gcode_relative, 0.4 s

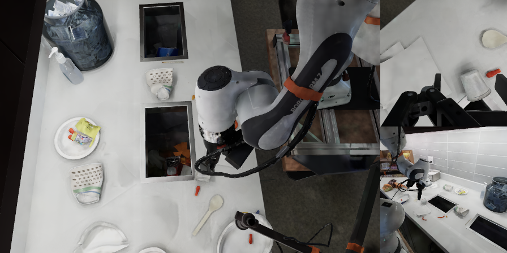R 346 309 102, -11 28 -95, 61 78 16, 71. Camera 431 499 904, 0 -36 -93, -100 0 0

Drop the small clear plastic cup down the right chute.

G91 G1 X23.8 Y5.2 Z-0.6 A-4.3 B-2.2 C9.0 S70.5
